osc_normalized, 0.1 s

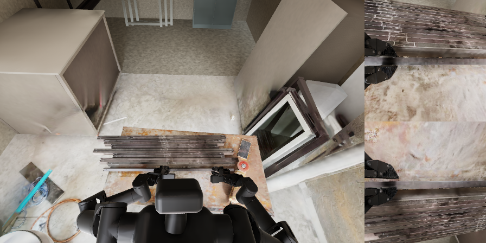R 428 -240 34, 53 37 -76, 81 3 58, 17. L 413 86 35, 56 -32 -77, -81 -4 -58, 17. Camera -85 -14 1231, 62 1 -79, 3 -100 2

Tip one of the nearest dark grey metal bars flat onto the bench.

[-0.005, -0.001, 0.014, 0.000, 0.000, 0.000, 0.90, -0.005, -0.001, 0.014, 0.000, 0.000, 0.000, 0.90]
